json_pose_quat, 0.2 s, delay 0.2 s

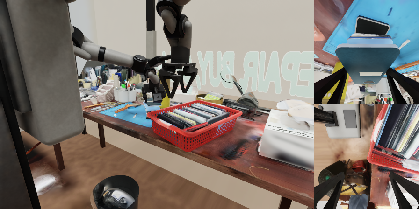R 297 -175 224, -2 1 -100, 100 1 -2, 89. L 530 105 89, 27 29 -92, -75 66 -1, 73. Camera -165 -428 349, 77 56 -30, 59 -81 0
{"right": {"position": [0.297, -0.175, 0.224], "rotation": [0.009, -0.703, -0.711, 0.005], "gripper": 0.089}, "left": {"position": [0.530, 0.105, 0.089], "rotation": [0.183, -0.402, 0.894, 0.077], "gripper": 0.073}}

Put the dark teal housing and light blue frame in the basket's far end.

{"left": {"position": [0.534, 0.106, 0.103], "rotation": [0.189, -0.402, 0.892, 0.083], "gripper": 0.060}}
